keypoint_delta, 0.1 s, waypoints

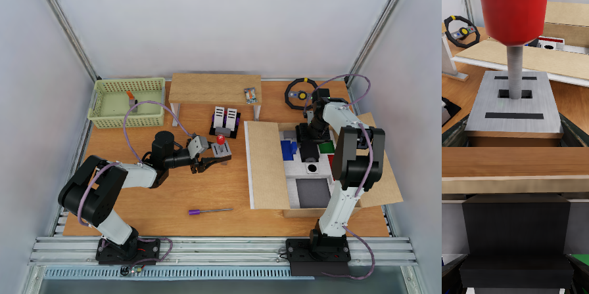R 328 908 551, 0 100 10, 100 0 -1, 70. L -23 818 455, 94 21 28, 29 -2 -96, 56. Camera 961, 0 86 50, 100 0 0

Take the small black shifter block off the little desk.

R500455494502499499493501500 L499500500496500517504499487
